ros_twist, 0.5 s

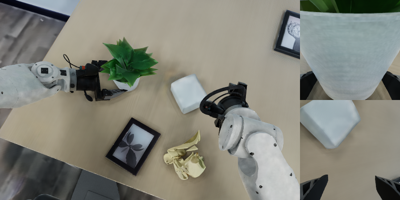R 452 -152 138, 64 12 -76, 76 -1 65, 62. L 468 198 17, 46 -81 -35, -87 -50 0, 79. Camera 106 -37 797, 38 13 -91, 33 -94 0

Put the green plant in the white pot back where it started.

right_twist: {linear: {x: 0.000, y: 0.000, z: 0.000}, angular: {x: 0.00, y: 0.00, z: 0.00}}
right_gripper: {position: 0.062}
left_twist: {linear: {x: -0.038, y: 0.070, z: 0.019}, angular: {x: 0.00, y: 0.00, z: 0.00}}
left_gripper: {position: 0.080}
